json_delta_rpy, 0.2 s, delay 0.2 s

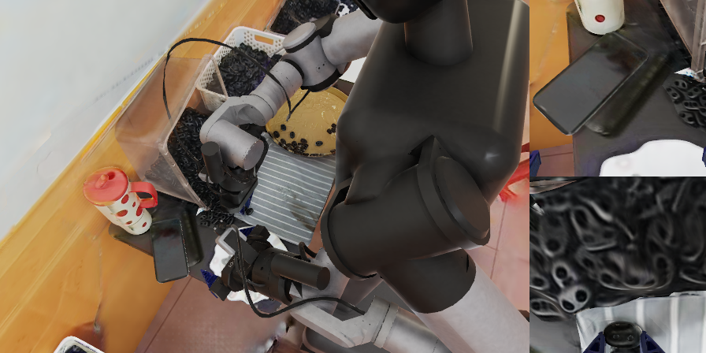R 279 58 14, 0 3 -100, -9 -100 -3, 23. L 258 217 117, 83 -12 -54, -17 -99 -3, 103. Camera 59 419 879, 21 -47 -86, -91 -41 0

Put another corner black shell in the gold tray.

{"right": {"position": {"x": -1.1, "y": -3.3, "z": 25.4}, "rotation": {"roll": -0.1, "pitch": 0.1, "yaw": -0.2}, "grip": 0.00}}
